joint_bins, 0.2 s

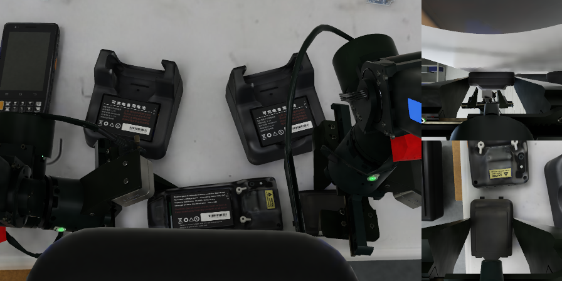R joints 14 128 81 -40 -14 102, 382 -110 30, -2 25 -97, 100 4 -1, 55. L joints -5 136 61 7 60 66, 375 62 15, 11 -89 -45, 99 12 1, 68. Camera -9 4 849, 50 1 -87, 2 -100 0

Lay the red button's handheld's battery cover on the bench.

129 130 127 132 128 129 44 128 128 128 128 128 128 82
